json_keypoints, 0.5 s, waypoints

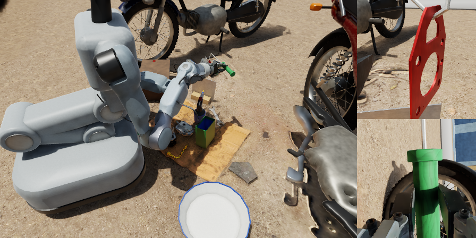R 597 32 460, 92 28 -26, 27 -1 96, 22. L 552 205 374, 85 53 0, 53 -85 -1, 100. Camera -20 -871 1109, 24 66 -71, 94 -35 0
{"right": {"points": [486.2, -1.8, 491.0, 591.5, 31.9, 439.8, 602.9, 31.6, 480.2]}, "left": {"points": [450.4, 141.5, 374.9, 584.1, 153.9, 374.0, 520.5, 255.9, 374.9]}}

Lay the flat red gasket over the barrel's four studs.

{"right": {"points": [486.3, -2.1, 491.0, 594.5, 31.6, 450.2, 600.1, 31.4, 470.0]}, "left": {"points": [399.9, 111.4, 375.5, 533.9, 122.4, 374.2, 470.8, 225.6, 374.8]}}
